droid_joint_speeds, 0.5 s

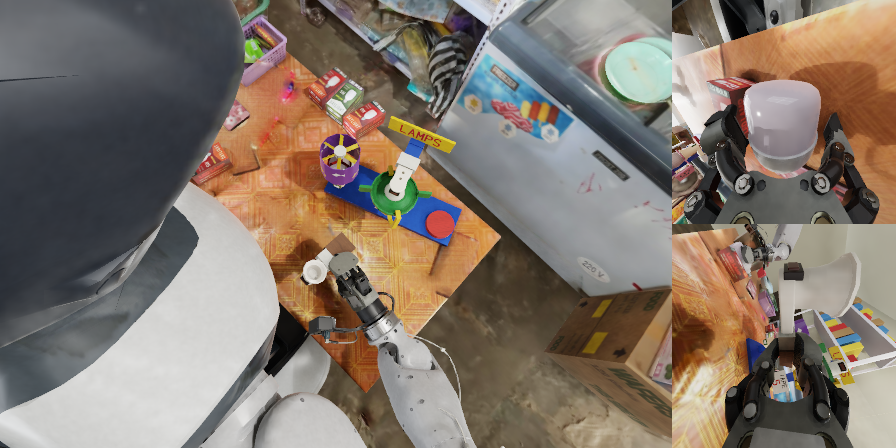R joints -45 -26 -10 -99 -111 43 -40, 229 -82 178, 17 98 11, 28 -16 95, 20. L joints 49 -14 -11 -69 162 32 66, 182 473 38, -29 -46 -84, 5 87 -50, 104. Camera 128 -177 925, 20 19 -96, 71 -71 1

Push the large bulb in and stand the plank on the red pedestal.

[0.00, 0.00, 0.00, 0.00, 0.00, 0.00, 0.00, 1.00, 0.00, 0.00, 0.00, 0.00, -0.01, 0.02, -0.01, 0.28]
